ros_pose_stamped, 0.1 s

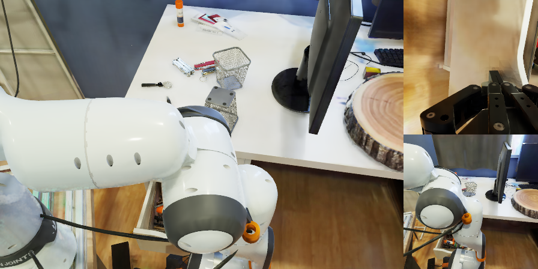R 350 64 -296, 17 68 -71, 17 69 71, 0. Camera 251 -308 745, 16 62 -77, 97 -25 0
pose: {position: {x: 0.3500, y: 0.0644, z: -0.2960}, orientation: {x: 0.112, y: 0.918, z: 0.379, w: 0.046}}
gripper: {position: 0.0000}

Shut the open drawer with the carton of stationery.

pose: {position: {x: 0.3873, y: 0.1434, z: -0.2975}, orientation: {x: 0.147, y: 0.906, z: 0.391, w: 0.063}}
gripper: {position: 0.0001}
